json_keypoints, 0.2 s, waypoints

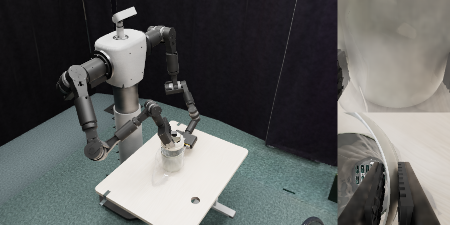R 472 -171 221, 35 22 -91, 53 -85 0, 9. L 432 -56 60, 8 -95 -29, -100 -9 1, 64. Camera 1202 -1306 1358, -46 69 -56, 83 55 0
{"right": {"points": [429.9, -197.9, 330.1, 464.4, -158.8, 221.1, 479.9, -183.6, 221.0]}, "left": {"points": [421.8, 58.5, 94.7, 390.1, -59.9, 60.9, 473.5, -52.4, 60.1]}}

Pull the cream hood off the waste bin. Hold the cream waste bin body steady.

{"right": {"points": [433.9, -200.7, 330.6, 471.2, -166.1, 221.4, 481.7, -183.2, 221.4]}, "left": {"points": [421.7, 58.7, 94.7, 389.3, -59.7, 61.0, 474.2, -52.0, 60.1]}}
